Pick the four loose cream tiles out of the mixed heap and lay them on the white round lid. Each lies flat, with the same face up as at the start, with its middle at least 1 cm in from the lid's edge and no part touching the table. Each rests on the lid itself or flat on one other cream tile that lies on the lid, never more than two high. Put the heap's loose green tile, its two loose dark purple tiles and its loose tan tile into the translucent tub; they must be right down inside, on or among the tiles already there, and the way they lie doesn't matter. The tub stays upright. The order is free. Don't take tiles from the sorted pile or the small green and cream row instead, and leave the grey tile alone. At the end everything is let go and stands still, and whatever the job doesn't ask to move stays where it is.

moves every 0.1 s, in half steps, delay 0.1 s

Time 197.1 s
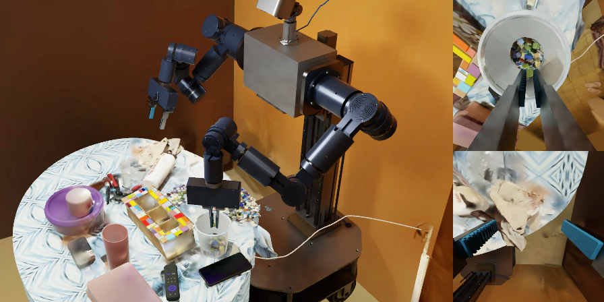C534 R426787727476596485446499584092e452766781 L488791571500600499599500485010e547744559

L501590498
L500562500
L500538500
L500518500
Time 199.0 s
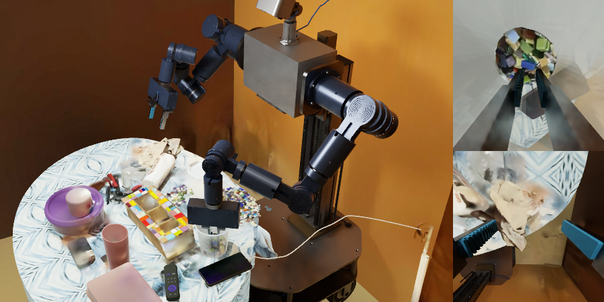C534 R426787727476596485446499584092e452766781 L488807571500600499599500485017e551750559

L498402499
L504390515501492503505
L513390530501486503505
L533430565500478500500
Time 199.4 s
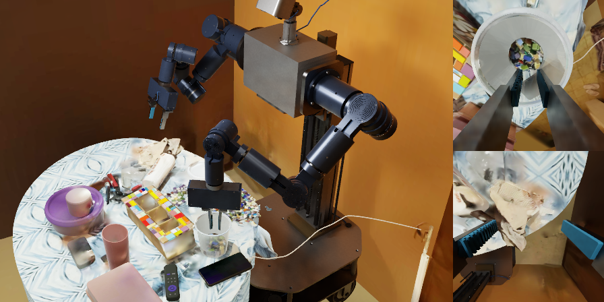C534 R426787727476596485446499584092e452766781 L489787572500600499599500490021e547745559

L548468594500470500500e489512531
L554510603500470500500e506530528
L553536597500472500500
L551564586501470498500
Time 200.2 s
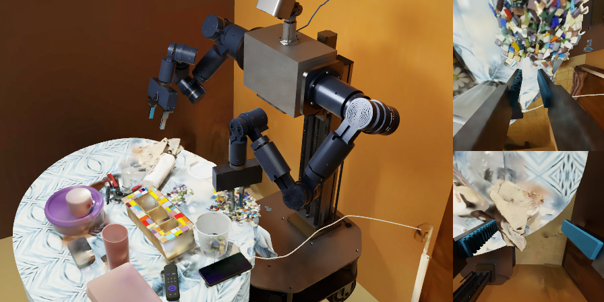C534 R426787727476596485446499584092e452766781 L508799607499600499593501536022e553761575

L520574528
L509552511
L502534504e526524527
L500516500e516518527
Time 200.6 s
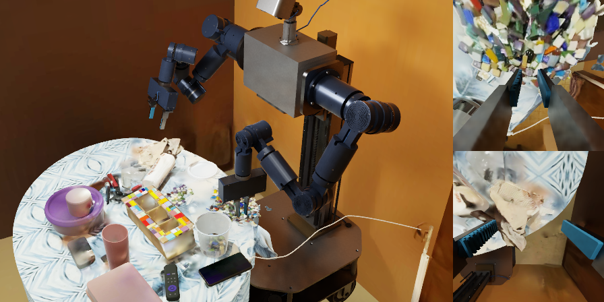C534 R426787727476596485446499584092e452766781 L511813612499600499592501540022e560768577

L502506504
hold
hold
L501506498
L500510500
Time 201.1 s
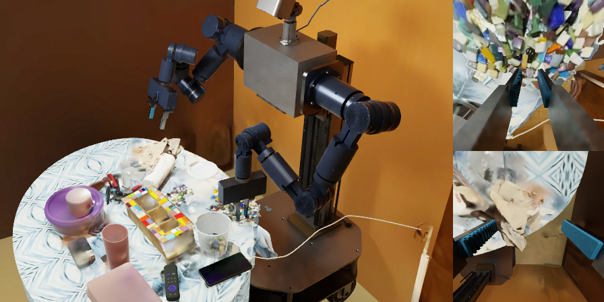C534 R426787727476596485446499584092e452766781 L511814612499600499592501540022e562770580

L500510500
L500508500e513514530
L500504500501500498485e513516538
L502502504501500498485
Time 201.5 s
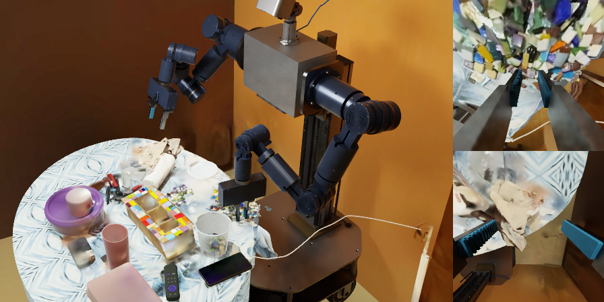C534 R426787727476596485446499584092e452766781 L511816611499600499592501540017e564771582

hold
hold
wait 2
L500484500
L500468500
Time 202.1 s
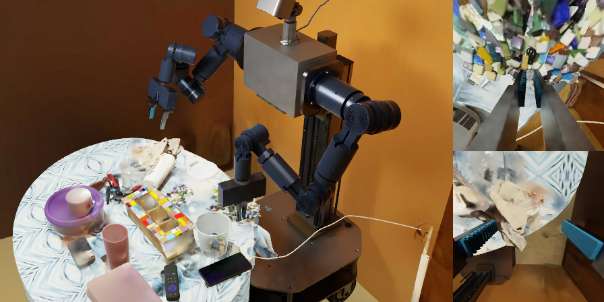C534 R426787727476596485446499584092e452766781 L511816611500600499592500540010e564772584

L492438490
L487414480
L473402461e445456497
L463398444
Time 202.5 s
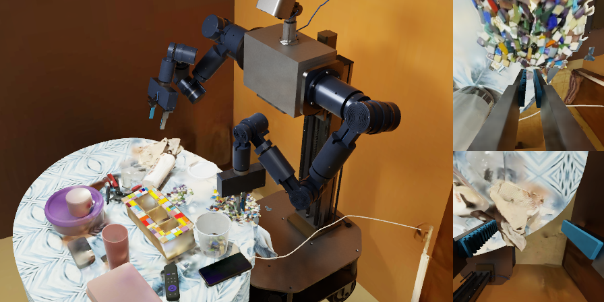C534 R426787727476596485446499584092e452766781 L509802608500600499592500540010e557767584

L453404430
L450414424
L444438410e463420408
L438458399e476420398
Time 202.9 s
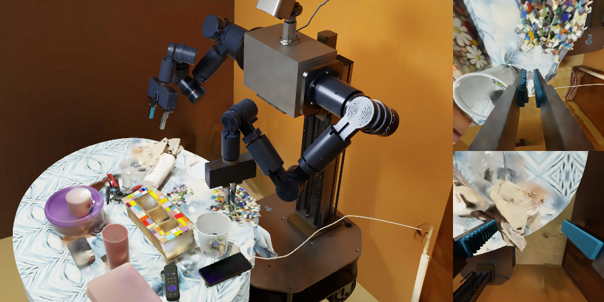C534 R426787727476596485446499584092e452766781 L500783594500600500592500539010e546754577

L439500397
L444534403
L467578437
L484606473e532528478
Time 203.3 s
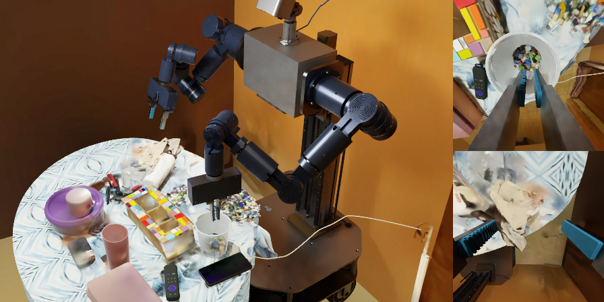C534 R426787727476596485446499584092e452766781 L488786574500600499592501539010e545744562

L499606494e531534489
L502588497
L503560499
L502538501
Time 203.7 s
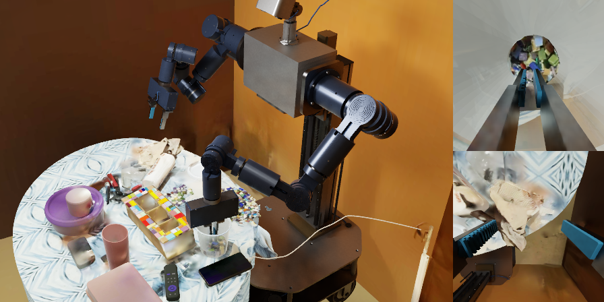C534 R426787727476596485446499584092e452766781 L487805572500600500592500540010e550750560

L500518500
L500504500
hold
hold
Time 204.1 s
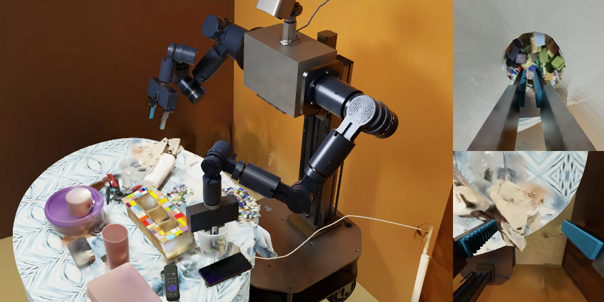C534 R426787727476596485446499584092e452766781 L487809572500600500592500540010e551751560

L501500498500498500507
L501498498500498500507
hold
hold
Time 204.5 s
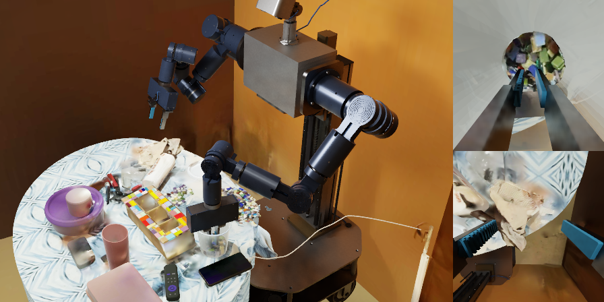C534 R426787727476596485446499584092e452766781 L487809572500600500592500540016e551751560

hold
hold
R513502484 L500482500
R527504470 L500466500
R554506440502506494460e481496442 L498432499
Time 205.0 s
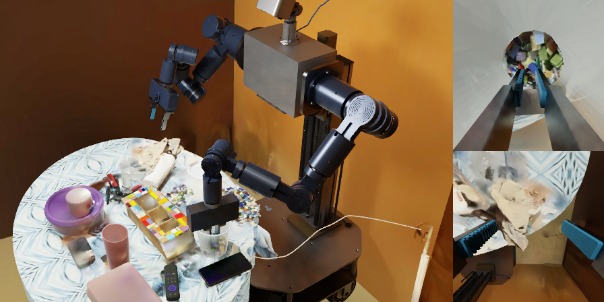C534 R428787725476596486446499584092e452766777 L487806572500600499592500540016e551750560

R574510417503514488460e477494408 L500402500
R582510405504514483460 L509388489
R587510402503516481470 L523388479
R589508398503518481483 L551426455
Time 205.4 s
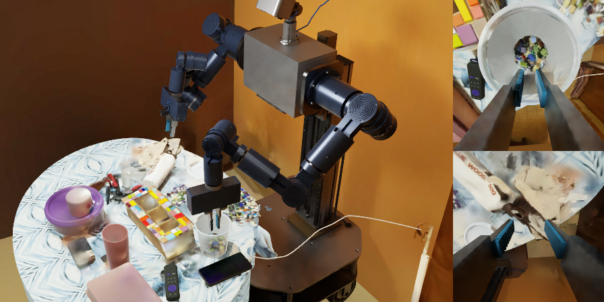C534 R444789708484598490456502590038e450766759 L489786571500600499592500540016e548744557

R588508400505518482494e510484398 L576464435e554494426
R590510401505518482500e519484407 L576490435e565496420
R588510403503518481500 L565498445
R590512401503518481500 L543500464
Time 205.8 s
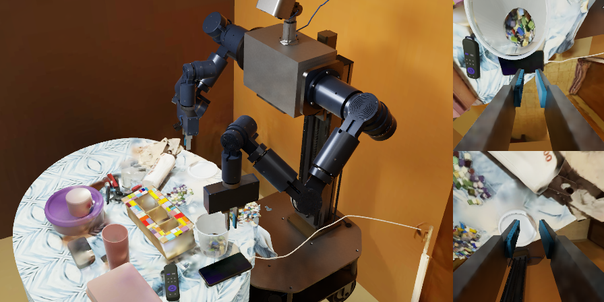C534 R462792687497600495471504596027e454764737 L502779559499600499591501540016e556741545

R590512401503518481500 L527502477e534484460
R590514401503518481500e521470432 L512502489e525472459
R588516403504520479500e516466439 L504498493
R586516403506520480500
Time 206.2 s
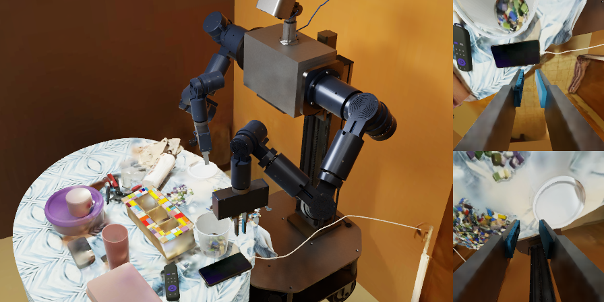C534 R481795666511599498486504599027e462760721 L508779554500600499591500541016e562739538

R590516401503518481500
R590516401503518481500 Le509476479
R588518403503520481500 Le509472475
R587518404503516485500e539448442
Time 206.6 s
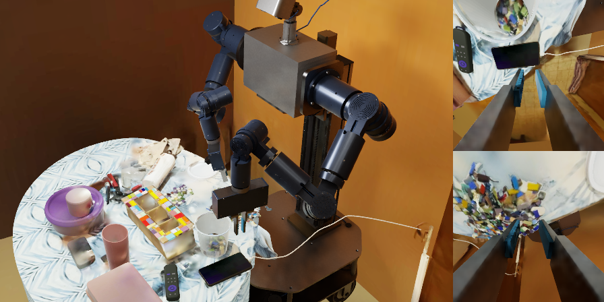C534 R499799646525597499501501600027e471753708 L508779555500600499592500540016e563737536

R587520404501510491500e542434437
R567532424
R551546445 Le508476481
R524544471e493450474 Le508476481
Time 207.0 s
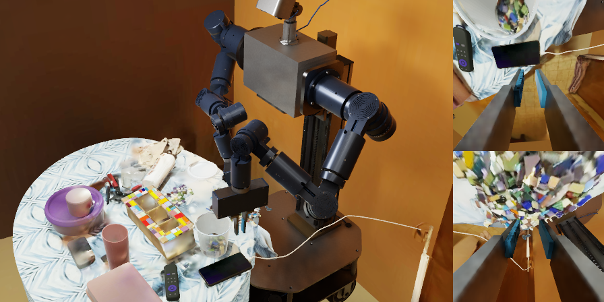C534 R516806628531595498508500600027e480743698 L508779555500600499592501540016e563736535

R502534489e498478489
R499518497
R500504500
hold
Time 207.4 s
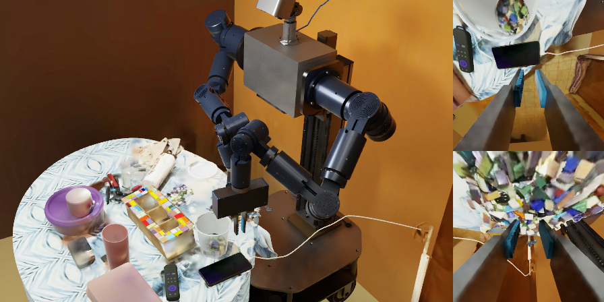C534 R517811625530595497508500600027e479738695 L508779555500600499592501540016e564734534

hold
hold
hold
hold
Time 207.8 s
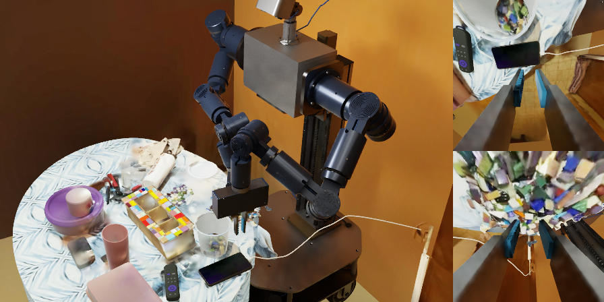C534 R517811625530595497508500600027e479738695 L508779555500600499592501540016e564733533

R501502498
R501504498
R502504501
R500504500
R500506500
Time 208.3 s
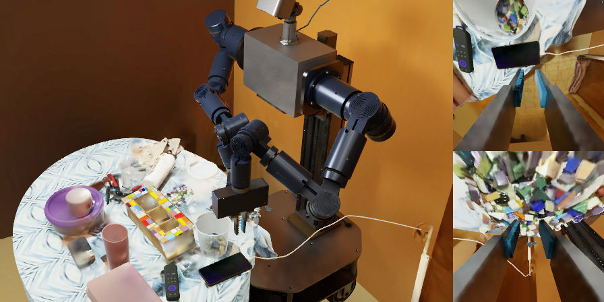C534 R517812625530595497508500600027e479738695 L508779555500600499592500540016e564733533

R503506499
R501506498500502500500
R501504498e495490497
R500504500e495490497
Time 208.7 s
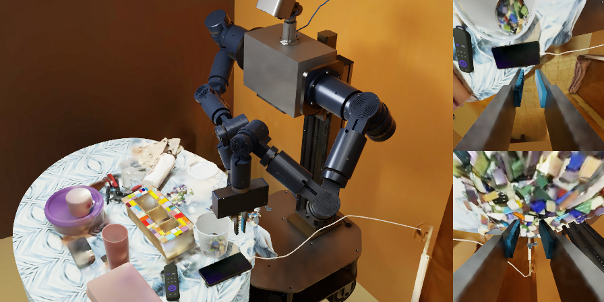C534 R518813625531595497508500600027e479738695 L508779555500600499592501540016e564733533

R498504499
R500506500
R500506500
R498504499
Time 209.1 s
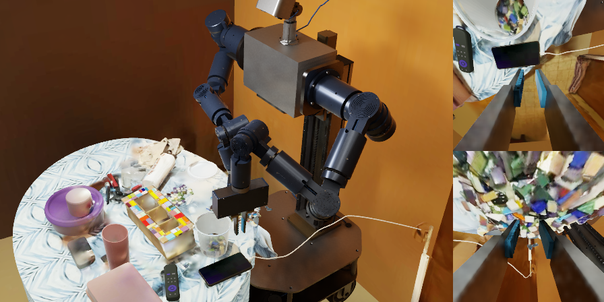C534 R517814625530595497509500600027e479738695 L508779555500600499592501540016e564733533

R500504500
R500506500
R500506500
R500506500
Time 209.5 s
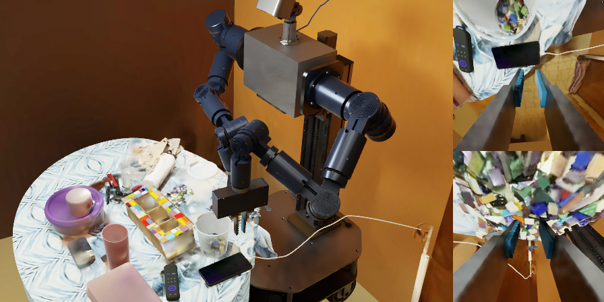C534 R517815625530595497509500600027e479738695 L508779555500600499592501540016e564733533

R500506500
R500500500
R500500500
R500500500
R500498500
hold
R497500501500502500481
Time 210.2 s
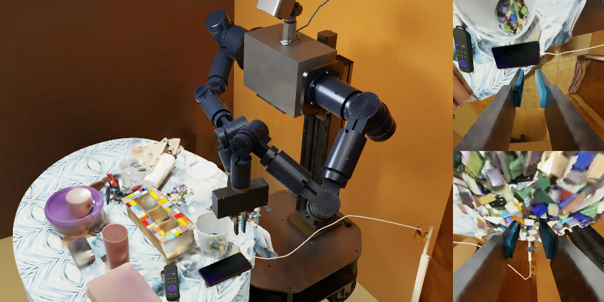C534 R517815625530595497509501600027e479738695 L508779555500600499592501540016e564733533

R500500500500502500481
R500500500500500500495
R500500500500500500495
R500500500500500500495
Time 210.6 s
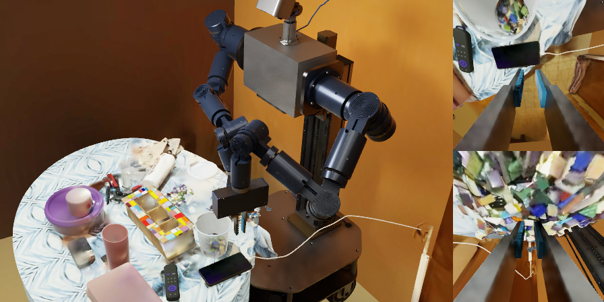C534 R517815625530595497509500600014e478738695 L508779555500600499592501540016e564733533

R500500500500500500504
R499484502
R498468503
R477456531
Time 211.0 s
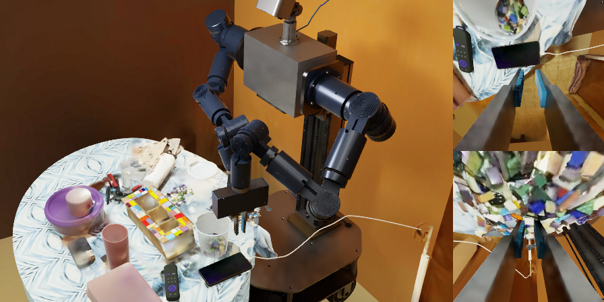C534 R517813626531595497509500600014e476739696 L508779555500600499592501540016e564733533

R456450559
R432474585
R424494601
R419502607
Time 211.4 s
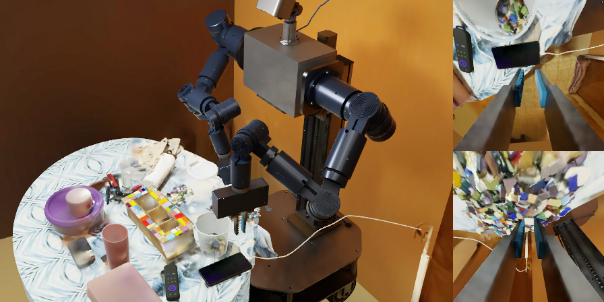C534 R508805639531595497509501600014e462743706 L508779555500600499592501540016e564733533

R420502606e445552598
R422502607e456550598
R424502608
R423502605
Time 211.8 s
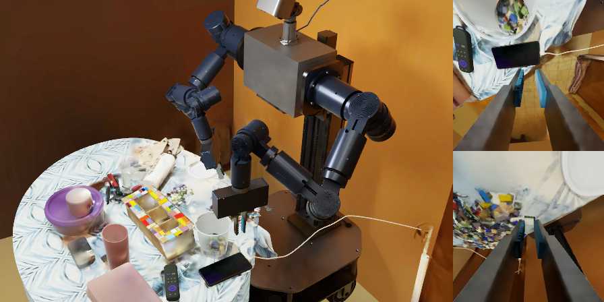C534 R492805662531595497509501600014e448753727 L508779555500600499592501540016e564733533

R427500603
R439510589
R448518576
R463530552e502516559
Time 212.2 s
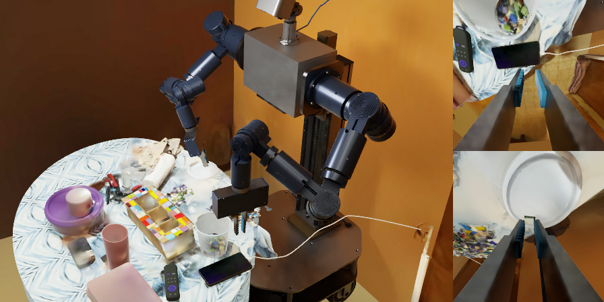C534 R477806681530595497509501600014e441756746 L508779555500600499592501540016e564733533

R476542532e511520541
R491536518
R494524508
R499510502502500501514
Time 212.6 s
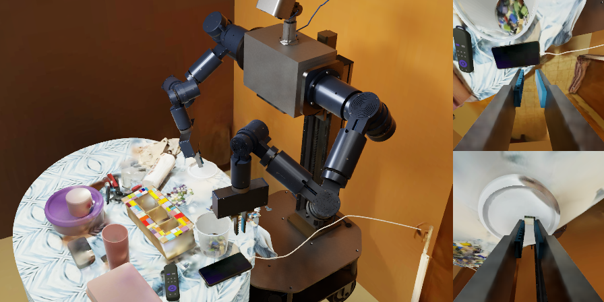C534 R473813688531595497509500600014e442759756 L508779555500600499592501540016e564733533

R500502500502500501505
hold
hold
hold
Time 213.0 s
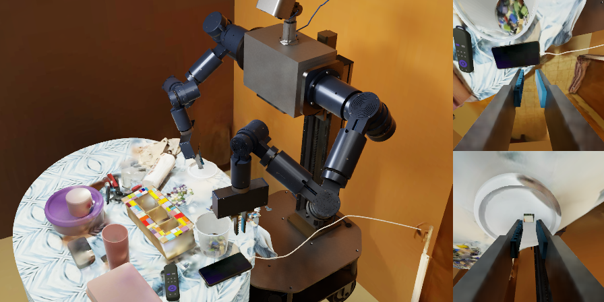C534 R473814688531595497509500600019e442759756 L508779555500600499592501540016e564733533

hold
R502480497
R504460493
R532454459502514501500
R557456425504530505500
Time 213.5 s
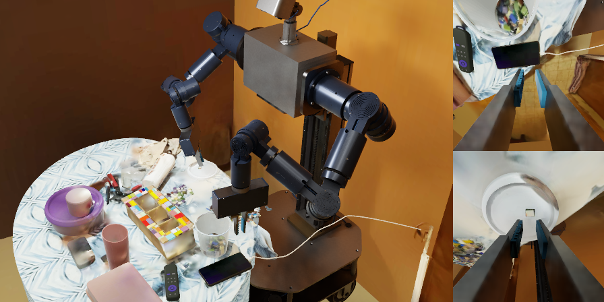C534 R475809686530595497512499599019e442758751 L508779555500600499592501540016e564733533

R576476404503540509500
R581494395505546511500
R584498395505548511500
R584498395505548511500e592500393
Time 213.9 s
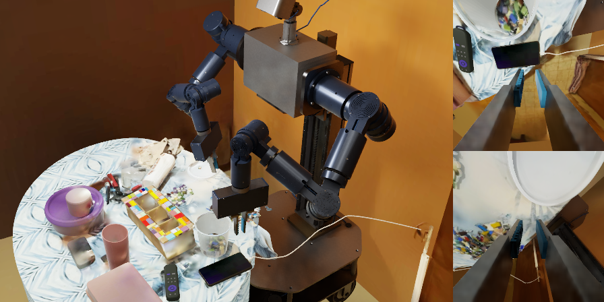C534 R490805666522597493544497590019e451758731 L508779555500600499592501540016e564733533

R585498393505548511500e603490395
R587496394505550511500
R586498396505550511500
R586500396505548511500
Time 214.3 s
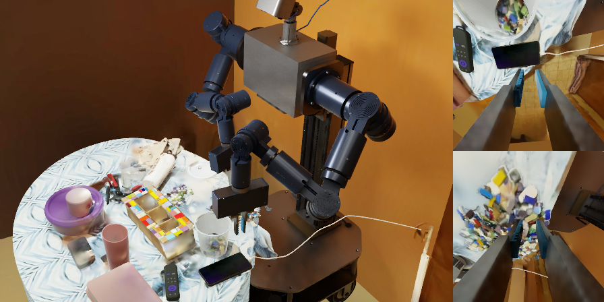C534 R507805644511599491575498566019e471753709 L508779555500600499592501540016e564733533

R570518417503526507500
R555534435
R525538466
R496532488
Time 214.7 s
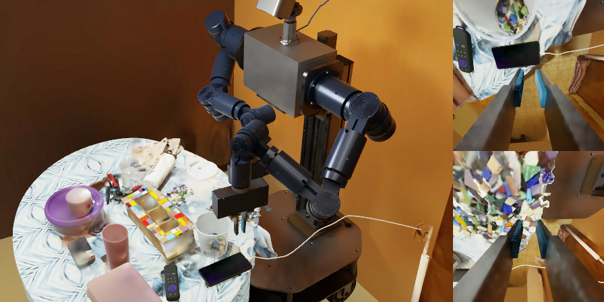C534 R520810629506599491585500553019e483740695 L508779555500600499592501540016e564733533

R500518500e508514506
R502504501e506512506
hold
hold
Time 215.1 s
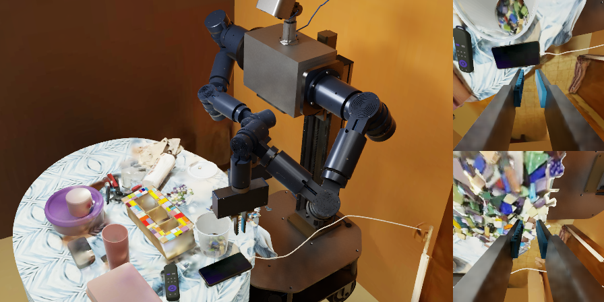C534 R520813628505599491585500553019e482738694 L508779555500600499592501540016e564733533

hold
R500502500498500499506
R500504500498500499506
R498506499
hold
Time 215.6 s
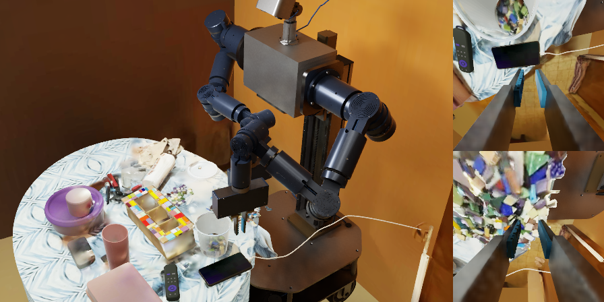C534 R520814628506599491585500553024e482739695 L508779555500600499592501540016e564733533

R500504500
R500504500
R500504500
R500504500
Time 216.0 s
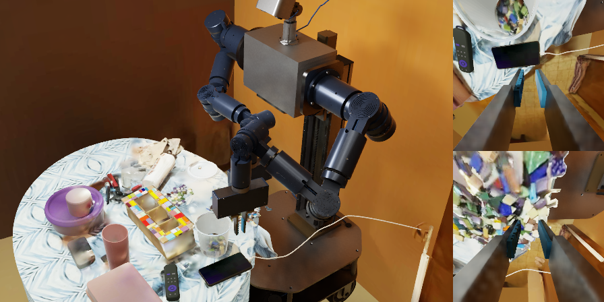C534 R520814628506599491585500553024e482739695 L508779555500600499592501540016e564733533

R500506500
R500506500
R500504500
R500504500
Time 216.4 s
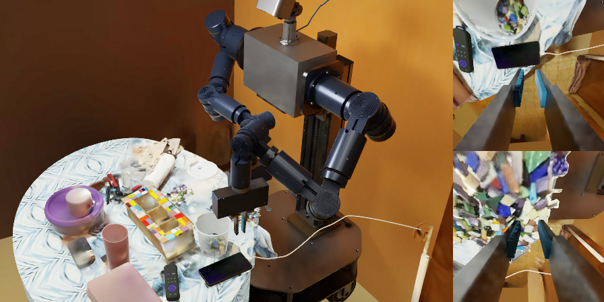C534 R520815628506599491585500553025e482739695 L508779555500600499592501540016e564733533

R500506500
R500506500
R500500500
R500500500
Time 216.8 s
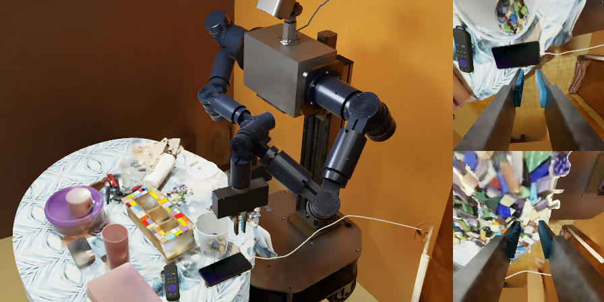C534 R520816628506599491585500553025e482740695 L508779555500600499592501540016e564733533

R500500500
R500498500
R499496502
hold
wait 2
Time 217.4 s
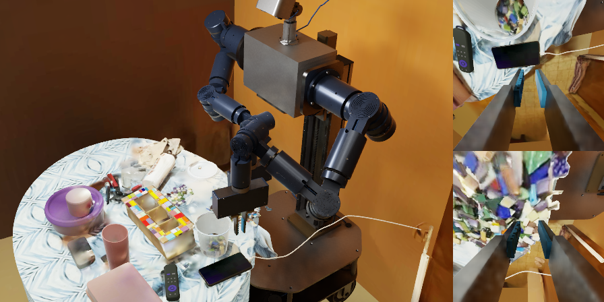C534 R520816628506599491585500553025e482740695 L508779555500600499592501540016e564733533

hold
R500500500500500500482
R500500500500502500482
R500500500500502500495
hold
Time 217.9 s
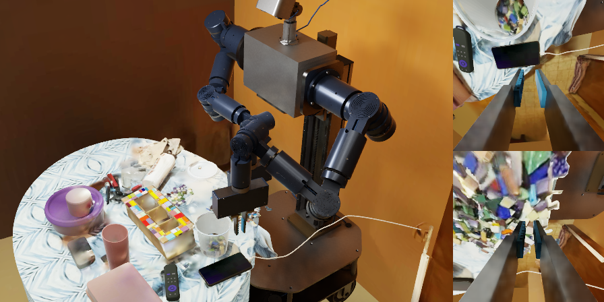C534 R520816628506599491585500552011e482740695 L508779555500600499592501540016e564733533

hold
hold
R500486500
R499472502
R479458524
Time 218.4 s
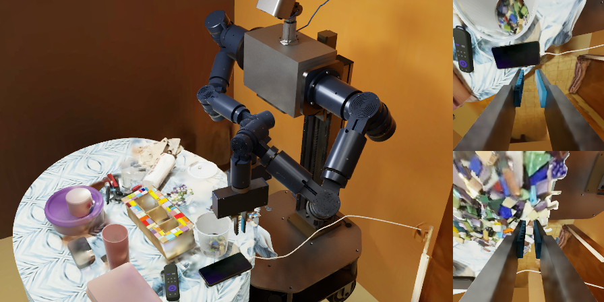C534 R520814628505599491585500552011e480740696 L508779555500600499592501540016e564733533

R461450548
R437470573
R424490589
R418500595e430558581
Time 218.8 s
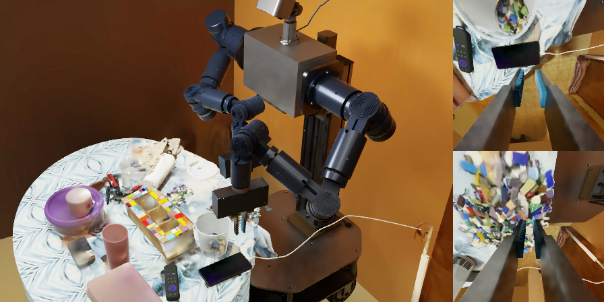C534 R511806640506599491585500553011e467742702 L508779555500600499592501540016e564733533

R420502596e443558587
R423504598
R423502595
R425502592
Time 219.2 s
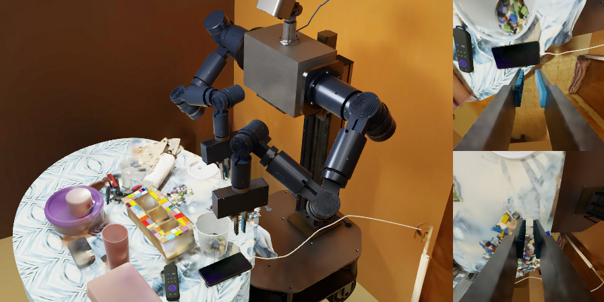C534 R494806660506599491585500552011e453752720 L508779555500600499592501540016e564733533

R429502590
R440512576e474524586
R449524562e487526580
R467534543
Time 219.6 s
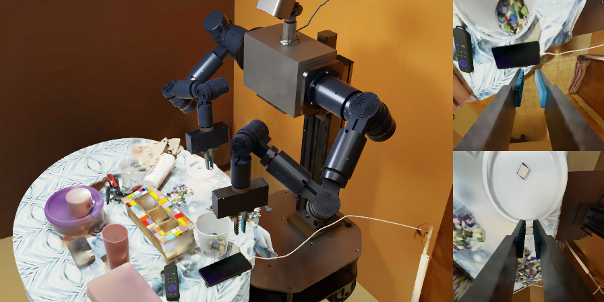C534 R480808677505599491585500552011e444756738 L508779555500600499592501540016e564733533

R480540527
R491532513
R496522507
R499510502500498500514
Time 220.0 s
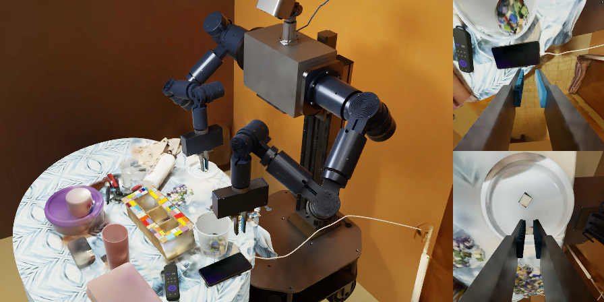C534 R477814682506599491585500552011e444759747 L508779555500600499592501540016e564733533

R500502500502498501506
hold
hold
hold
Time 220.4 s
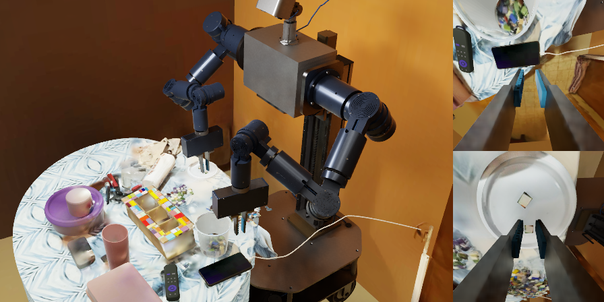C534 R477815682505599491585500553018e444759747 L508779555500600499592501540016e564733533

hold
R503482495
R507466490
R529466452497500498504
R551474416
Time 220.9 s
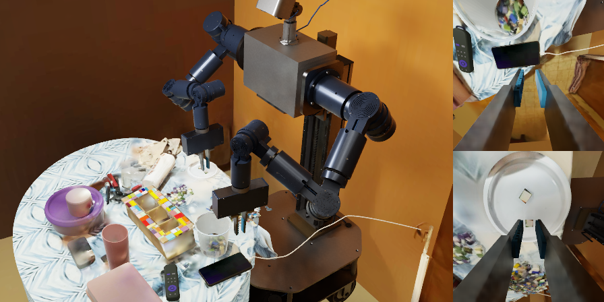C534 R478811680505599491585500552019e445758743 L508779555500600499592501540016e564733533

R565486399493500496500
R569496392491498496500e558500416
R572500392492498497500e566498419
R575500394493500496500
